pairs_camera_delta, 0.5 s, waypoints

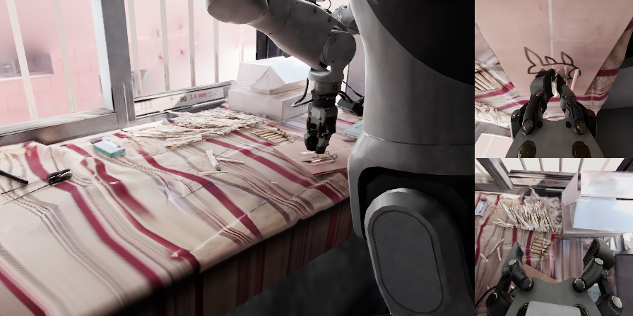R 166 -293 1103, -64 29 71, 66 -27 70, 121. L 203 -23 971, 0 91 41, 43 37 -83, 4. Camera 397, 1 -92 -40

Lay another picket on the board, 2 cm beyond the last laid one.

L: position x=+1 y=+6 z=+2 rotation rx=+0.0 ry=+0.2 rz=+0.2 grip=-4
